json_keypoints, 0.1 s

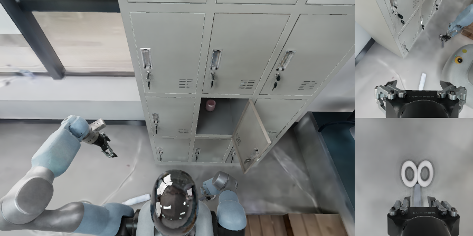R 311 -233 24, 0 -1 -100, -89 -46 1, 42. L 370 335 790, 14 -26 -96, -85 -52 1, 103. Camera -101 -7 1778, 56 1 -83, 2 -100 0
{"right": {"points": [311.1, -231.8, 144.3, 338.5, -219.0, 24.1, 283.5, -247.1, 24.4]}, "left": {"points": [352.7, 365.9, 904.1, 317.4, 302.8, 790.2, 422.8, 366.9, 788.8]}}

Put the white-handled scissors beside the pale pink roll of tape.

{"right": {"points": [313.1, -230.9, 140.1, 340.7, -218.3, 19.9, 285.4, -246.0, 20.2]}, "left": {"points": [352.8, 365.9, 904.2, 317.4, 302.9, 790.3, 422.9, 367.0, 788.9]}}
